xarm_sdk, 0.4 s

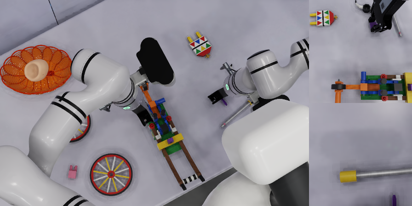R 301 -150 17, 27 1 -96, -7 100 -1, 25. L 317 56 162, -3 -25 -97, -99 11 0, 19. Camera 14 224 1205, 28 -17 -94, -53 -85 0
right.set_servo_cartesian([300.7, -149.9, 16.5, -179.6, 15.5, -175.9])
right.set_gripper_position(336)
left.set_servo_cartesian([316.7, 56.2, 162.4, -180.0, -14.5, -96.6])
left.set_gripper_position(251)

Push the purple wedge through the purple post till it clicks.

right.set_servo_cartesian([301.8, -150.9, 15.1, -179.1, 15.4, -175.8])
right.set_gripper_position(0)
left.set_servo_cartesian([316.7, 56.4, 162.4, -180.0, -14.5, -96.6])
left.set_gripper_position(255)
